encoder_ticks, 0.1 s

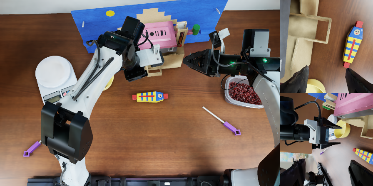R joints -3 91 73 -40 -67 13, 359 -107 261, 24 91 -34, 27 -40 -88, 52. L joints -24 112 100 -63 9 51, 388 47 157, 18 -26 -95, -96 -28 -10, 54. Camera 29 38 895, 35 1 -94, -1 -100 -1
2014,3084,2876,1588,1286,2197,52,1769,3317,3190,1335,2156,2631,54

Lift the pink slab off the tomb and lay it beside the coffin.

1973,3309,3280,1329,1533,1706,52,1902,3224,3129,1396,2254,2560,54
